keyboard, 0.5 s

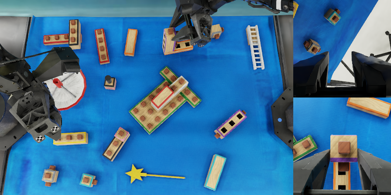R 66 660 404, -62 78 -8, -18 -4 98, 31. L -204 545 101, 28 87 -40, 50 -49 -71, 27. Camera 791, -2 95 30, 100 2 0

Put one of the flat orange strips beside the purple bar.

R> f7 s1 x31
